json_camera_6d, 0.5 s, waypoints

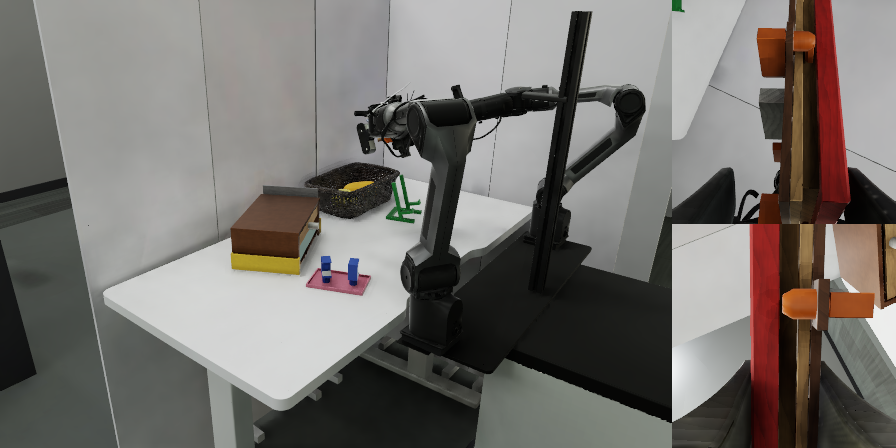R 248 -261 1403, -97 23 -2, 23 97 4, 26. L 168 -230 1344, 33 -10 94, -24 -97 -2, 49. Camera 636, 1 -92 -38
{"right": {"position": [0.248, -0.261, 1.403], "rotation": [-0.032, -0.037, 0.999, 0.226, 0.973, 0.043], "gripper": 0.026}, "left": {"position": [0.168, -0.230, 1.344], "rotation": [-0.914, 0.215, 0.345, -0.235, -0.972, -0.019], "gripper": 0.049}}

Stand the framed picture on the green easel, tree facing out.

{"right": {"position": [0.248, -0.261, 1.403], "rotation": [-0.032, -0.037, 0.999, 0.226, 0.973, 0.043], "gripper": 0.000}, "left": {"position": [0.167, -0.238, 1.351], "rotation": [-0.920, 0.206, 0.334, -0.232, -0.972, -0.040], "gripper": 0.050}}
